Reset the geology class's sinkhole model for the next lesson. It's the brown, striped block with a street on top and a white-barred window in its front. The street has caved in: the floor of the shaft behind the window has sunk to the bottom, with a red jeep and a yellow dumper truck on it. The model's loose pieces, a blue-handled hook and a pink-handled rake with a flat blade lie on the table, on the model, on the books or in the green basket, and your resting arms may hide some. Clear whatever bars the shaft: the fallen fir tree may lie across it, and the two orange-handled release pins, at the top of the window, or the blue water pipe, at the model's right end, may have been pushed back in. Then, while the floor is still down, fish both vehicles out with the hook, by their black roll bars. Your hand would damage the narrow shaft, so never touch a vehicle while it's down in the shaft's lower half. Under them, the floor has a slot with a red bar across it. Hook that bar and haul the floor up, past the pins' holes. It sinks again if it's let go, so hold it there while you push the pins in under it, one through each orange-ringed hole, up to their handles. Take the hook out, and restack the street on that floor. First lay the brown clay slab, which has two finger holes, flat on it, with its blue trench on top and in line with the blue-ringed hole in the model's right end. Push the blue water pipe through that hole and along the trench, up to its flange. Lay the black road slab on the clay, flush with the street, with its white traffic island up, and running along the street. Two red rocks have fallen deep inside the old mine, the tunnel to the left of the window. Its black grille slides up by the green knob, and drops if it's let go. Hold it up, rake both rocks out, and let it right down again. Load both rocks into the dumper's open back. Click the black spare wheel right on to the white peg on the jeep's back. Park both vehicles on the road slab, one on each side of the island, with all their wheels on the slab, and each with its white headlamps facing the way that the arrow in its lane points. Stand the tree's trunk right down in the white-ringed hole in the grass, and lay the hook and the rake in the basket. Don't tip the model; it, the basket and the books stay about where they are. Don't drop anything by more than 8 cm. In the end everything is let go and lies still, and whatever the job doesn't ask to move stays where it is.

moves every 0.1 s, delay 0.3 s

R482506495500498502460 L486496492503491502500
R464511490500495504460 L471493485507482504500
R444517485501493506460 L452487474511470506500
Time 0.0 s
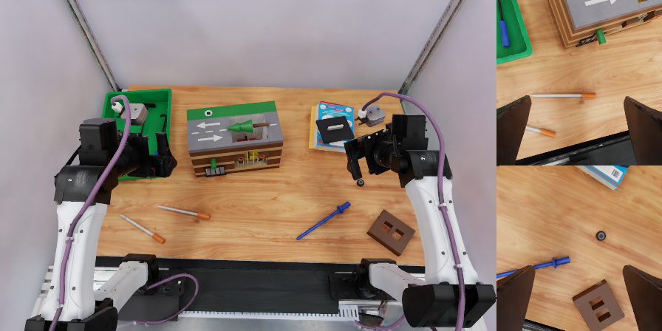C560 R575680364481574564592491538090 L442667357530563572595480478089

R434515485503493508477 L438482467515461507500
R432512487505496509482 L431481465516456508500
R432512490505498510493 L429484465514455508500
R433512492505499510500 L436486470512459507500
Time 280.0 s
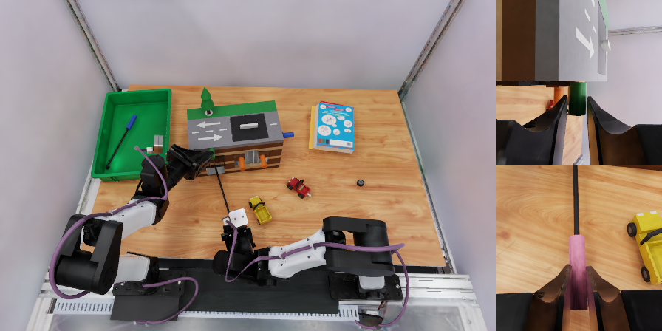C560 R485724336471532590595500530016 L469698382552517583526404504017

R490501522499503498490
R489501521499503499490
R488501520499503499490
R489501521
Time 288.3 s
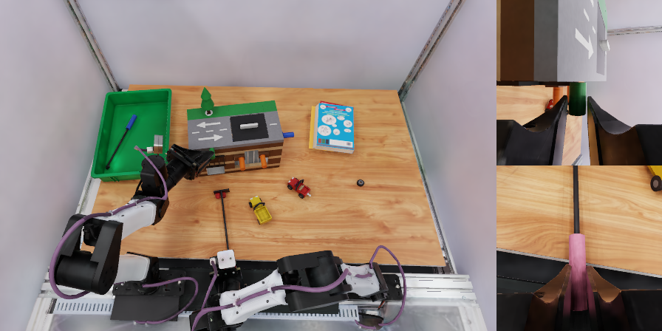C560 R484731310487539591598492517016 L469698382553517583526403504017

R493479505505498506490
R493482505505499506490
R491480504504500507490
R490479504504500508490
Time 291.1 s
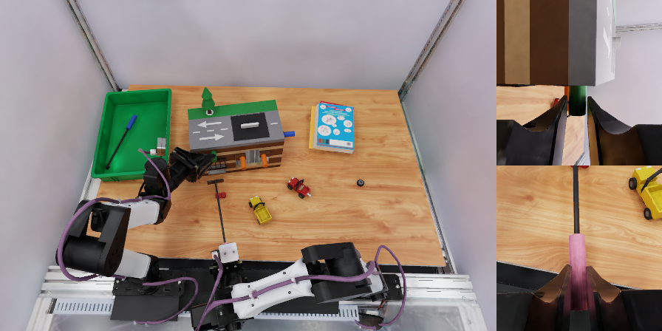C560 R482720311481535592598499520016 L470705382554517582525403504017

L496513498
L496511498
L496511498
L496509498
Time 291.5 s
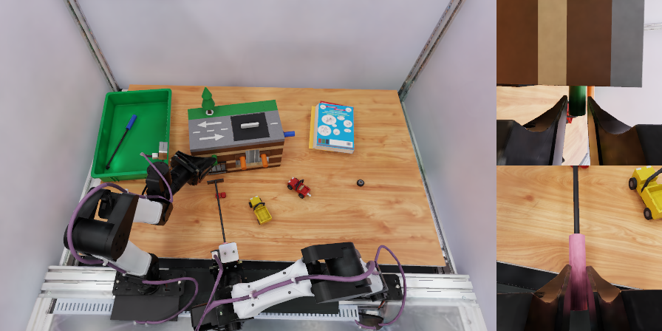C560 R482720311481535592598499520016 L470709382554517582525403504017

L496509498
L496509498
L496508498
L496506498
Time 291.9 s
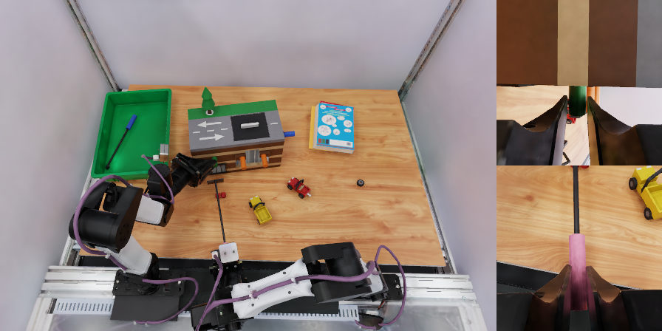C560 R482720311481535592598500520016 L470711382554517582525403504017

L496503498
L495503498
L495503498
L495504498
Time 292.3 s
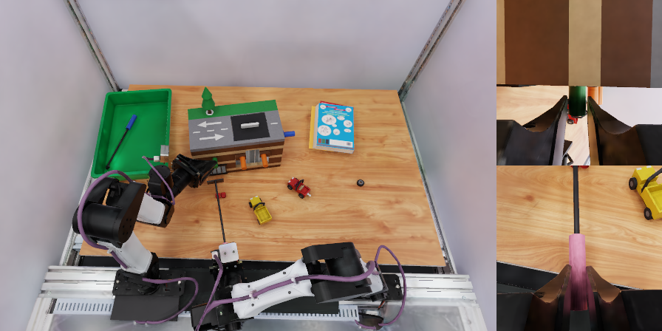C560 R482720311481535592598500520016 L470712382554517582525403503017

L495504498
L495503498
L495503498
L495503498
L495504498
L495504498
L495503498
L495503498501497501538
L495503498501497501538
L495504498501497501534
L491506500499495501500
L490507501499495502500
L491506502499495501500
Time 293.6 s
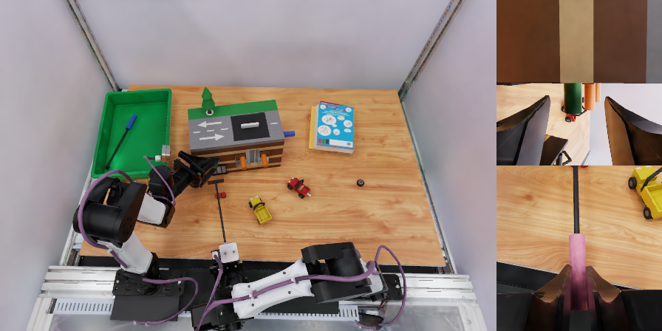C560 R482721311482535592598499520016 L472711381556515581524403501054

L493503503500496501500
L494502503500497501500
L496501503
R505489494502496508490 L491496493
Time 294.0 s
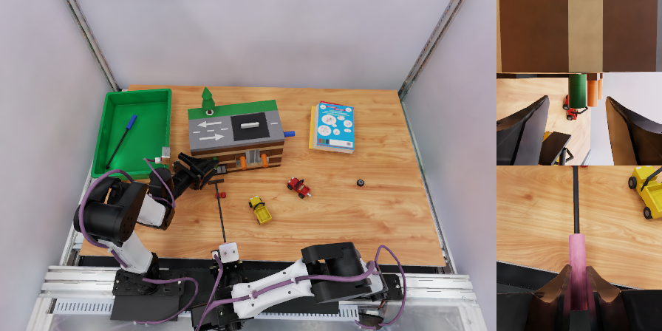C560 R482721311482535592598499520016 L471713380555516582524403502054

R511477489503492516490 L488491483
R518459485503488526490 L483483474
R512436480504485536490 L483477470500501500500
R508425482503485541490 L491468479496498499500
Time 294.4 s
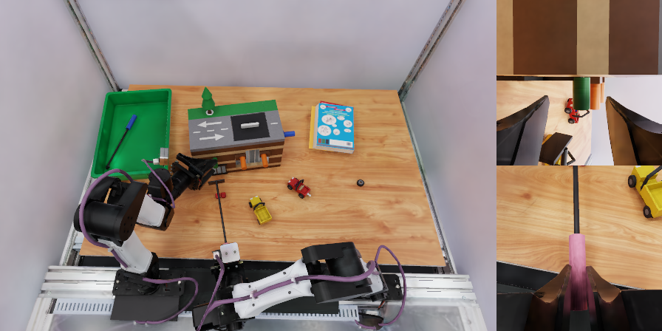C560 R487723312481535592598499521016 L468713380552517584525403504054

R509426487502486540490 L497466488490496497500
R514431494500488536490 L500461491485492495500
R518432498497489532490 L498454493482488493500
R519432504494489528490 L492455481481485493500
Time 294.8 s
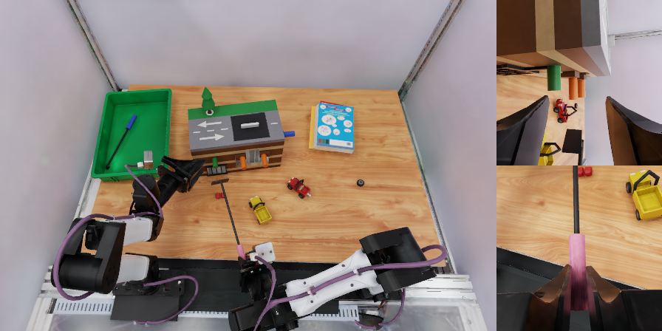C560 R495708307456527586589529536016 L462699373548509587523403498054

R521434508492488524490 L486461470480483493500
R521444516490485520490 L480475464479483494500
R520453524490482516490 L477484462480484495500
R513467526493481511490 L483500480482488497500
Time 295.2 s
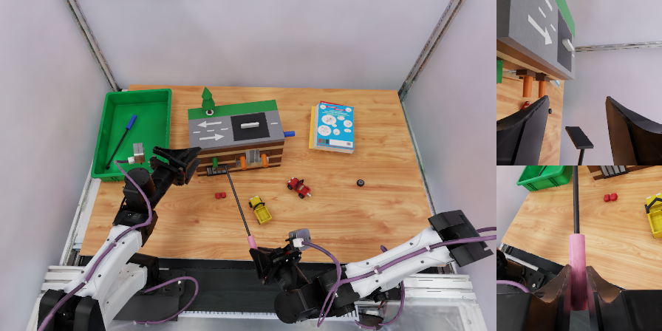C560 R504688309441516579571557542016 L462677369539509592514401503054

R505477521495478507490 L492512497485492499500
R495489514497476503490 L498516505488496500500
R489495510497474501490 L501509504492499500500
R483490511496473504490 L501498499
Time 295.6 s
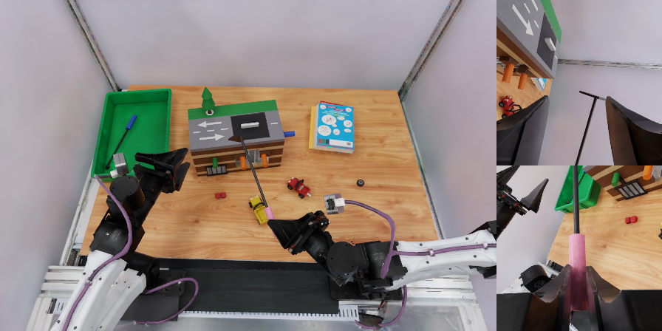C560 R514673323435509575555575538016 L456671362528516595508401515054

R479484513496473506490 L501492497
R464480522495474507490 L502490497
R450470528496474510490 L503490497
R434460530498478512490 L502490497
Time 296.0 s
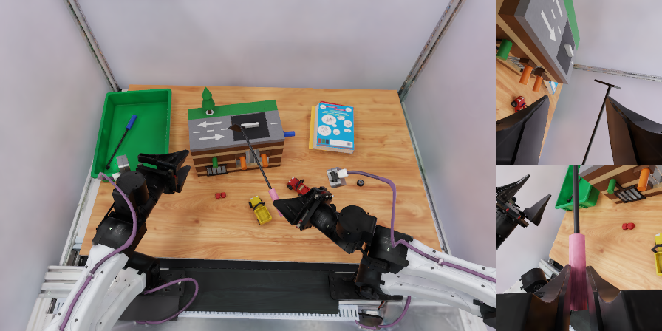C560 R516677335429517568554576536016 L456675363526524594509403522054

R427457530500483512490 L501493498
R423456527501488511490 L501497498
R423455529502493510490
R425462527502496508490
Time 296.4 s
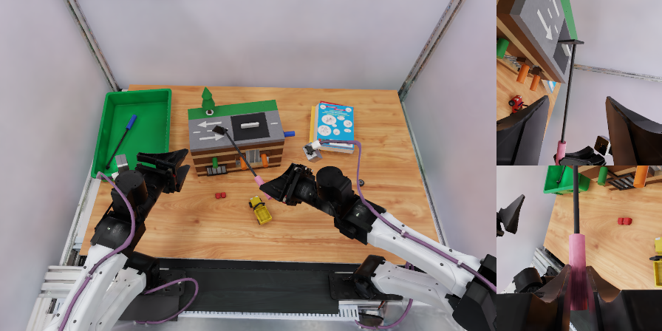C560 R503684348422532554553579530016 L456673363526523594508403522054

R430469527501498506490
R445472522501500506490
R457474518501501505490
R474475510502501505490
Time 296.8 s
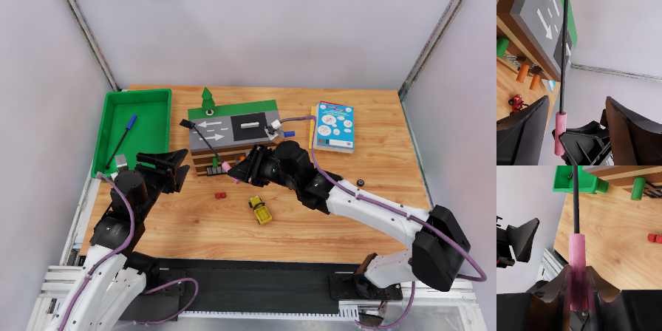C560 R481681358420534549552580529016 L456673363526524594508403522054

R483475504503500506490
R489476500504500506490
R490476499504499506490
R489475499504499506490
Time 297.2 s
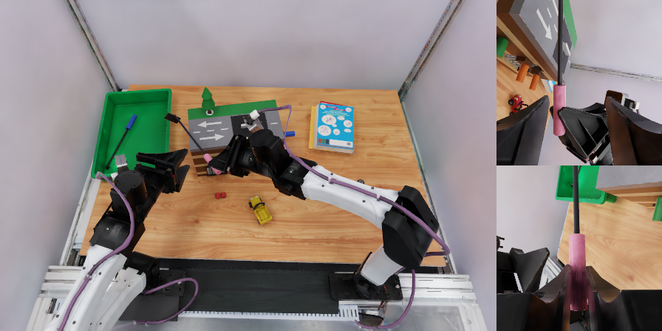C560 R473680363421536549553580526016 L456673363526523594508403522054

R489475499504498507490
R490476499504499507490
R493483500503499505490
R495490501502499504490
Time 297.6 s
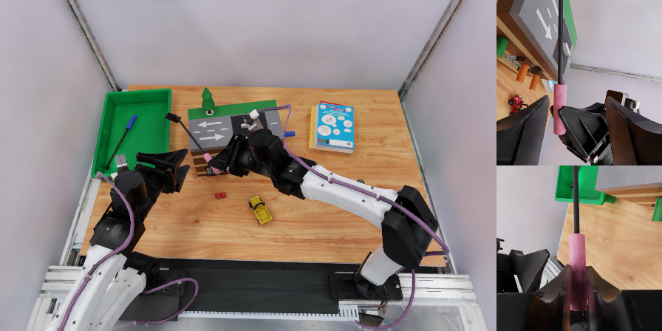C560 R472678362421535550552581527016 L456673363526523594508403522054

R497492501502500503490
R498496501
hold
hold
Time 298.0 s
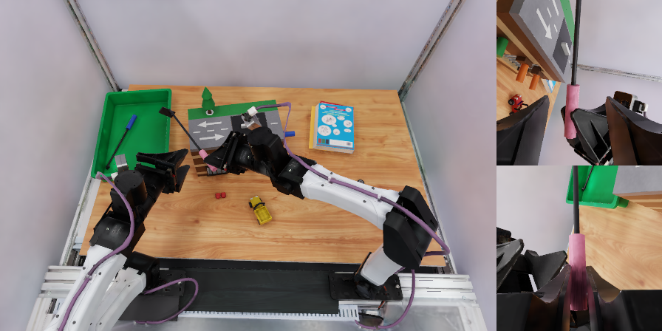C560 R471675362419531550549582529016 L456673362526523594508403522054

R500503500
R500503500
R500504500
R501503500
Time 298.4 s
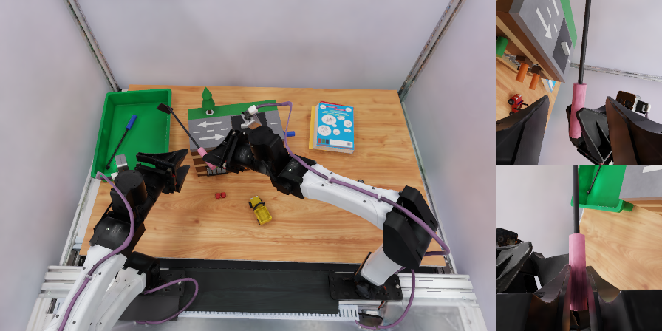C560 R470673363419529550548583530016 L456673362526523594508403522054

R501503499
R501502499
R501502500
R501502500
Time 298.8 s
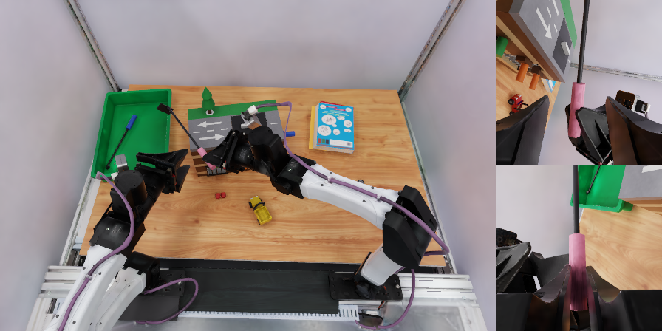C560 R470674363419529550548583530016 L456673362526523594508403522054

R501502500 L501500503501500500500
R501502500 L501501506
R501502500 L502501509502500501500
R501502500 L502504511
R501502500 L502506514
R501502500 L502507515501500503500
L502508516502500503500
L502507517503501503500
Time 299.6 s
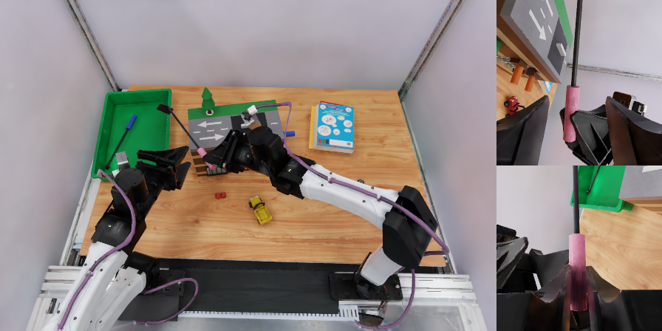C560 R470674363419529550548583530016 L457672365527521594507402520054

L502508517503501504500
R501502500 L502510517502501504500
L501512518502500505500
L500511517502500504500
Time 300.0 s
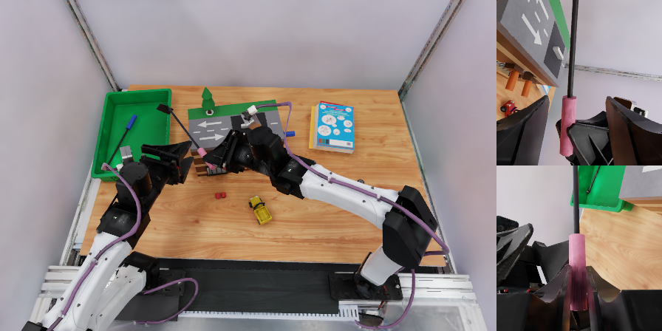C560 R470674363419529550548583530016 L459672369528519594508402518054

L499510517503500504500
L498510515503500504500
L498508510502500504500
L497508505501499504500
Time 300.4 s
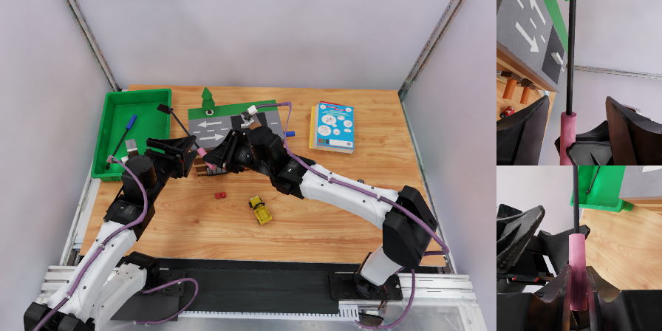C560 R470674363419529550548583530016 L461674375529520594510402517054

L497509502500499503500
L496510502500499503500
L496511502499499503500
L496512501499499503500
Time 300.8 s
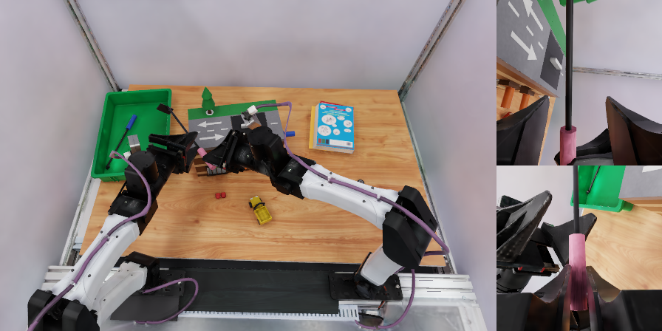C560 R470674363419529550548583530016 L461673377529517594511402515054

L496513501498499503500
L497513500498499502500
L498511500
L499507500
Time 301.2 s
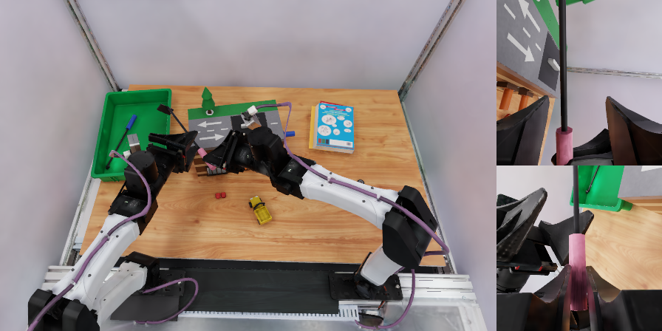C560 R470674363419529550548583530016 L461673377529516594512402513054

L499503500
hold
hold
L500500500500500500460
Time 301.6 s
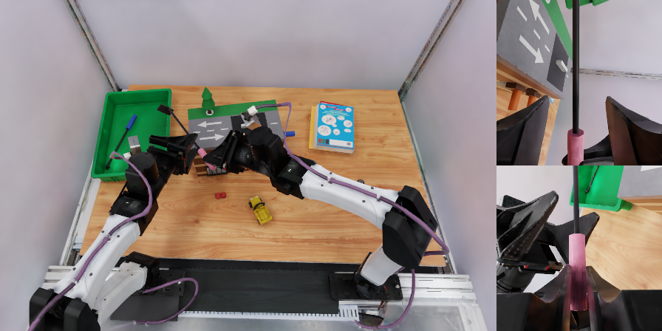C560 R470674363419530550548582529016 L460676377528518594513402515054

L499499500500500500460
L500499500500500500460
L500499500500500500484
L501499500500500500492
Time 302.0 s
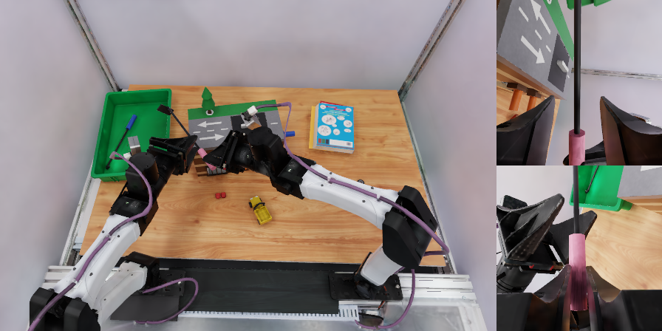C560 R470674363419530550548582529016 L460676377528519594513402516016

L501499500500500500495
L501499500500500500495
L500499500500500500495
hold
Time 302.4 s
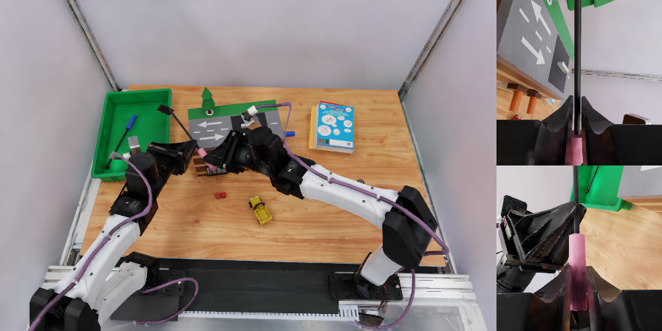C560 R470674363419530550548583529016 L460676377528519594513402516005

hold
hold
hold
R500500500500500500530
R500499499500500500530
R500500500500500500527
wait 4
